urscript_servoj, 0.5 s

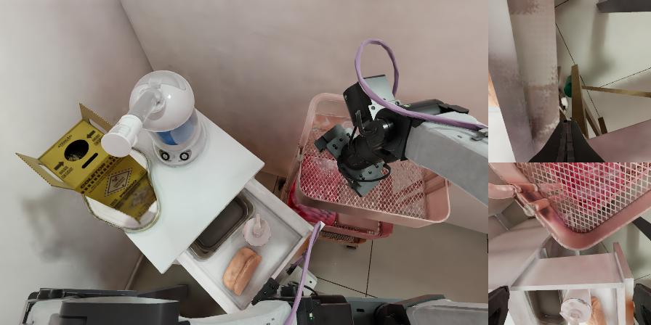R joints 14 94 60 -46 -2 64, 307 -231 286, 16 7 -98, -76 -63 -17, 89. L joints -87 134 86 -42 0 -47, 18 -99 151, -1 1 -100, -65 -76 -1, 0. Camera 83 -38 812, 40 3 -92, 3 -100 -2
servoj([0.2411, 1.6340, 1.0428, -0.8004, -0.0300, 1.1197]) # right
rq_move(2) # right
servoj([-1.5248, 2.3458, 1.5027, -0.7412, 0.0008, -0.8185]) # left
rq_move(255) # left

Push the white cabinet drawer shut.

servoj([0.2320, 1.6347, 1.0488, -0.8231, -0.0589, 1.0979]) # right
rq_move(0) # right
servoj([-1.5203, 2.3676, 1.5267, -0.7341, 0.0007, -0.8133]) # left
